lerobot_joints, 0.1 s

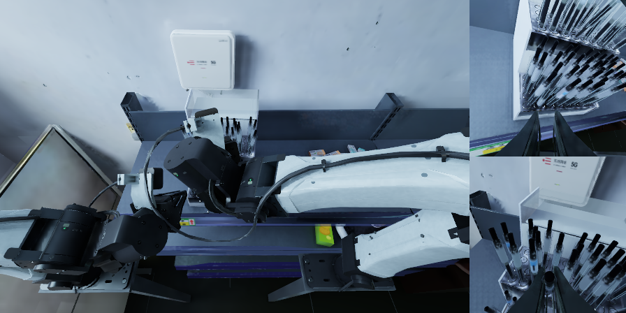R joints 75 86 55 -3 59 22, 238 16 233, 94 20 -28, 24 -96 12, 9. L joints -88 54 25 -21 -52 -69, 141 90 144, 80 -37 -47, -19 -90 39, 16. Camera -78 -39 576, 61 0 -79, -1 -100 0
{"right_j1.pos": 74.6, "right_j2.pos": 85.8, "right_j3.pos": 55.3, "right_j4.pos": -2.7, "right_j5.pos": 58.5, "right_j6.pos": 22.2, "right_grip.pos": 9, "left_j1.pos": -87.7, "left_j2.pos": 54.4, "left_j3.pos": 25.4, "left_j4.pos": -20.7, "left_j5.pos": -51.6, "left_j6.pos": -68.6, "left_grip.pos": 16}

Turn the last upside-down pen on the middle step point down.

{"right_j1.pos": 72.7, "right_j2.pos": 91.2, "right_j3.pos": 69.0, "right_j4.pos": -22.6, "right_j5.pos": 58.6, "right_j6.pos": 38.8, "right_grip.pos": 0, "left_j1.pos": -87.7, "left_j2.pos": 54.4, "left_j3.pos": 25.4, "left_j4.pos": -20.7, "left_j5.pos": -51.6, "left_j6.pos": -68.6, "left_grip.pos": 16}
